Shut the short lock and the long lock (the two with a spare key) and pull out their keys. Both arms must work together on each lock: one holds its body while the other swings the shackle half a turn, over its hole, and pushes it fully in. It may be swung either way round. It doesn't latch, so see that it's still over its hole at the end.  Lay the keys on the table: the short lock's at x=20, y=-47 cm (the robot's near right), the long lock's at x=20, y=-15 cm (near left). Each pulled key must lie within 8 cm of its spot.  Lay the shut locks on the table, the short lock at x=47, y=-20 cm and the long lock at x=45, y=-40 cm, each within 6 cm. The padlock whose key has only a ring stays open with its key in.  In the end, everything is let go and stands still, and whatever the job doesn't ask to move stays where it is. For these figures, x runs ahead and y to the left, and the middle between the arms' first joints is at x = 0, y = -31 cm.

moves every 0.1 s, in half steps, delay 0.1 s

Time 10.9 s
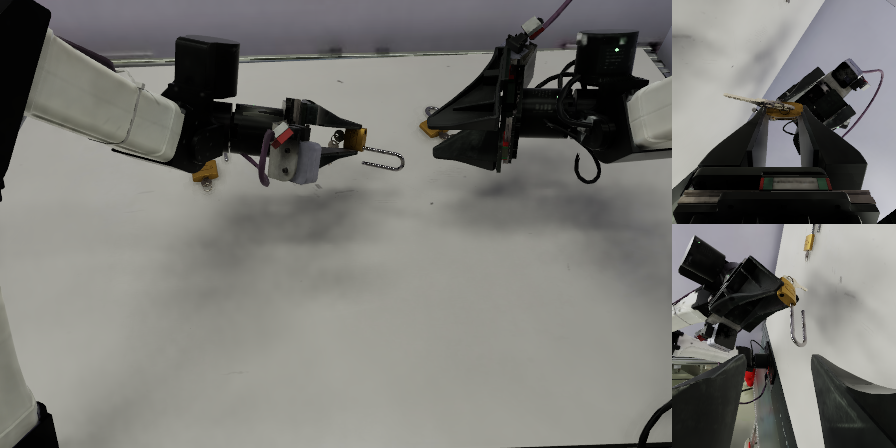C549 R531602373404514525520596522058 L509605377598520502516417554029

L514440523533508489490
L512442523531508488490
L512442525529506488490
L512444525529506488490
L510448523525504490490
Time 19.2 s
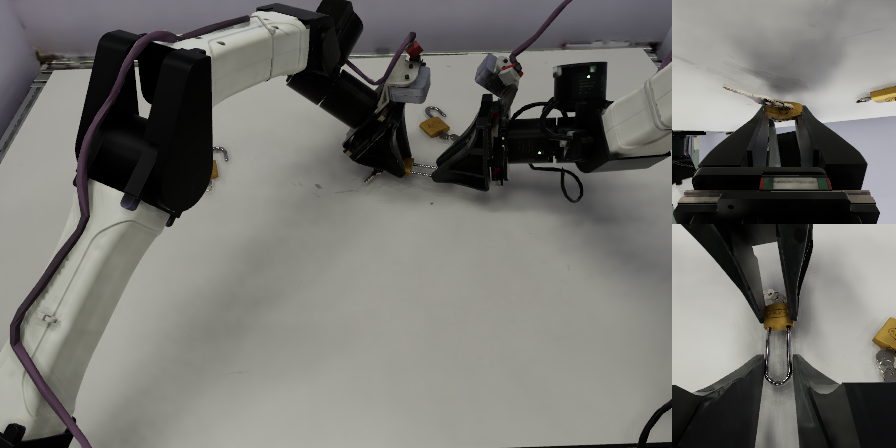C549 R537626384407527526530510595024 L528626387582553477531493595029

R512508495518500495490 L506506500490496505490
R507512492508500499490 L504508496492496503490
R499514492 L507508492494496502490
R492514493 L509510491494496502490
R488514497 L511508491494496502490
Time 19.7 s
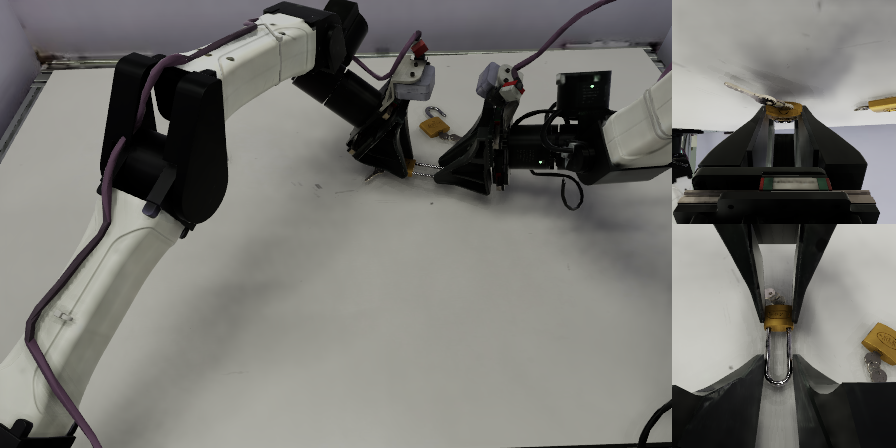C549 R537627385408526529530499595024 L529627388581553476531497595029

R486504501 L513500491494496504490
R480498500 L515494489
R476498502498500504490 L517494487
R480500500 L517494487
R484500499494500504490 L517496489
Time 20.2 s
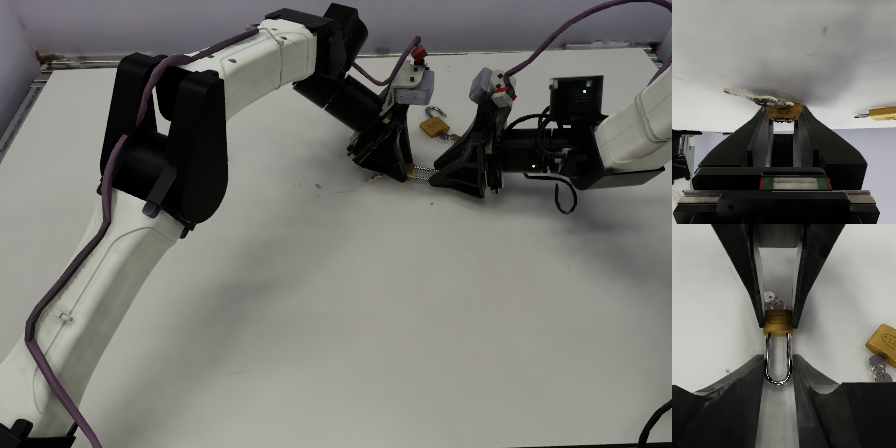C549 R536628385408527530530497595024 L529629388581553476530498595029

R488502497494500504490 L517498487
R488506497494500504490 L517500487
R488508497494500504490 L517502487
R488508497494500504490 L517504487
R488508495494500502490 L517502485
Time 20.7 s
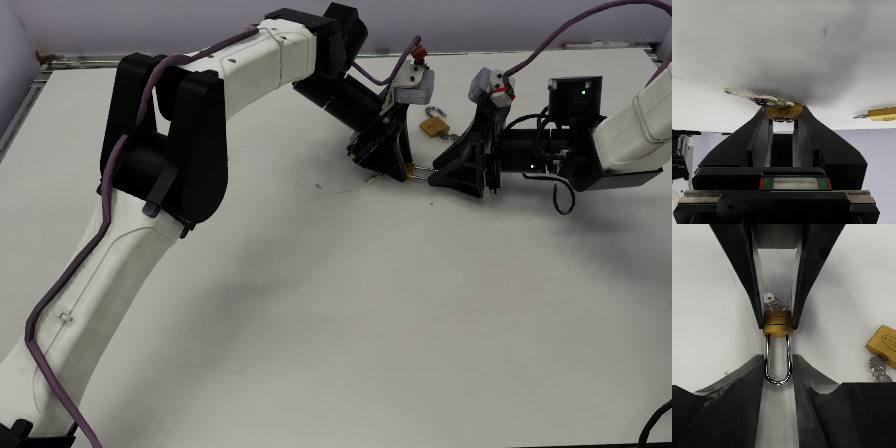C549 R536628386408526530530497595024 L529629388581554476529498596029

R488508495492500501490 L517502485
R488508495492500501490 L517502485
R488508495492500501490 L517502485
R488508495492500501490 L515502485
R490508495494498502490 L517502485
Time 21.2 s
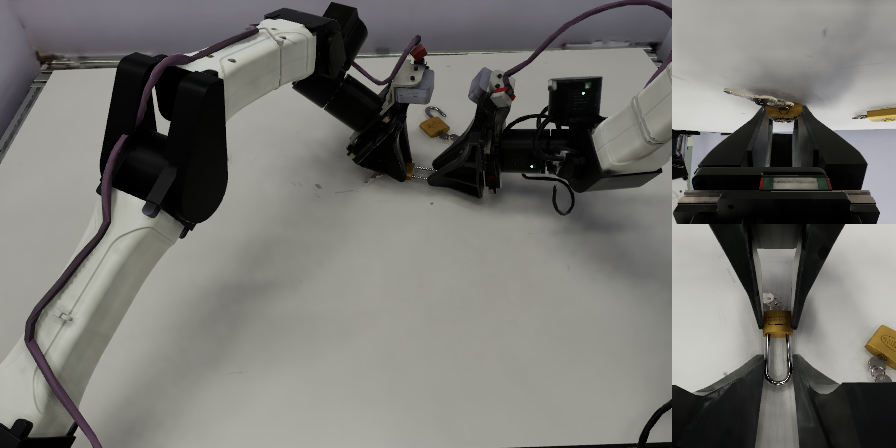C549 R536628386408526530531497595024 L529629388581554476529499596029

R491506493494498502490 L517502485
R491506493494498502490 L517502485
R491506493494498502490 L517502485
R491508493494498502490 L517502485
R491506493 L517502485
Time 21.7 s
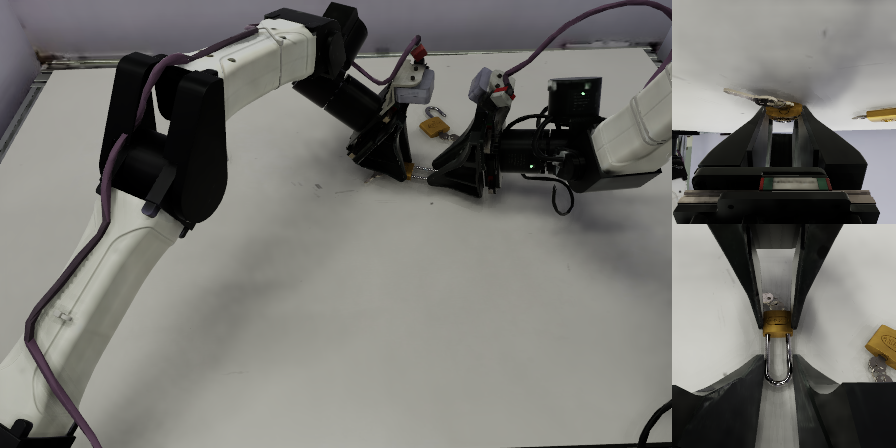C549 R536629386408525530531498595024 L529629388581554477529499596029

R491506493 L517502485
R491506493 L517502483
R491506493 L517502483
R496504498 L509502493
R500504500 L500502500
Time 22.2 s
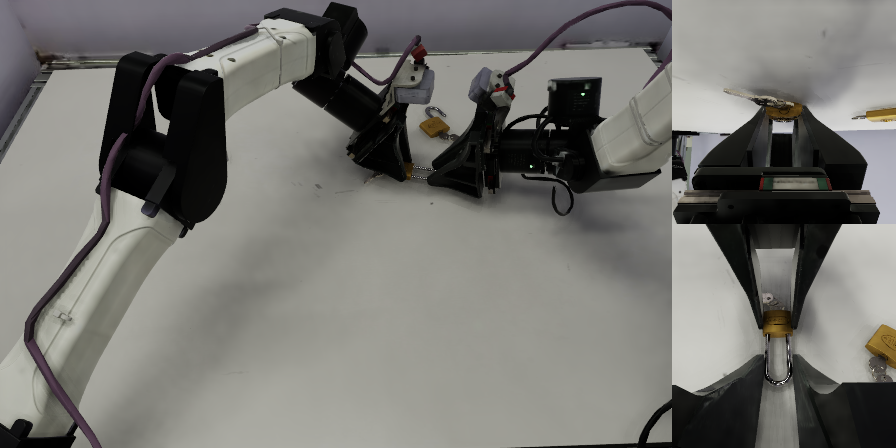C549 R536629386408525530531498595024 L529629388581554477529498596029

hold
R500504496 L502500496
R500504494494498500521 L503502492496502498515
R501504492494498500521 L505502492496502498515
R501504492496498500520 L505502492496502498513
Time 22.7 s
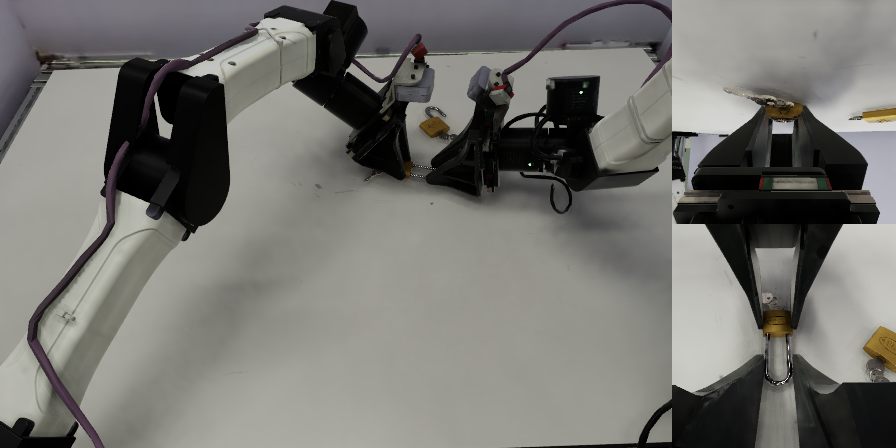C549 R535629387408525530530499595033 L529629389580555477528499596035

R507504492 L505502492
R510504497 L503502492
R510502497 L502500494
R506500498 L502500494
R500500498 L498500496
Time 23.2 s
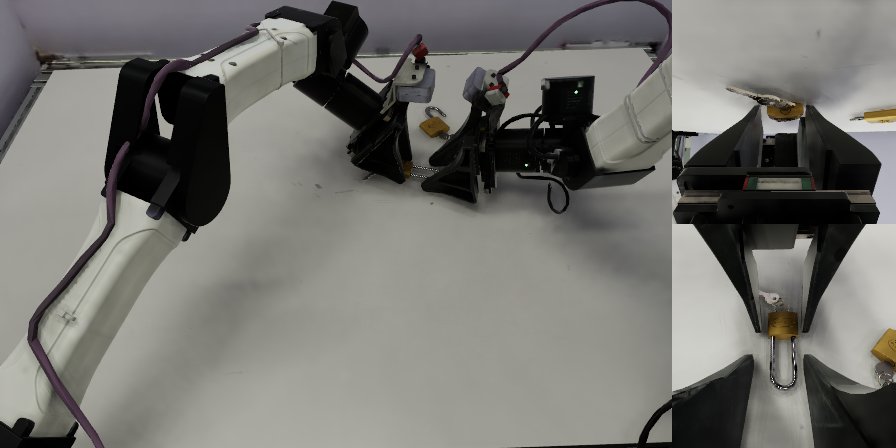C549 R534629386408526528530500596044 L529629389580555477528499596042

R498498500500500500500 L494500500
R490498503 L486500501
R481498507502502500500 L475500506
R475498512 L463502509
R467498515 L455502509502498500500
